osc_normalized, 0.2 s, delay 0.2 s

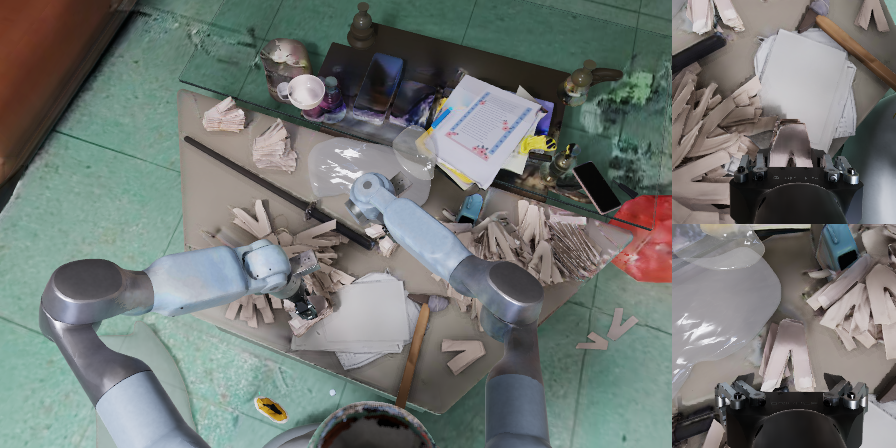R 636 -81 106, 19 -17 -97, -75 -66 -4, 91. L 416 98 109, 0 -28 -96, -92 -38 11, 52. Camera 44 35 1409, 42 1 -91, 3 -100 0

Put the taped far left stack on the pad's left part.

[0.000, 0.002, 0.001, 0.000, 0.000, 0.000, -0.77, -0.036, -0.034, -0.030, -0.003, -0.002, -0.027, 0.22]
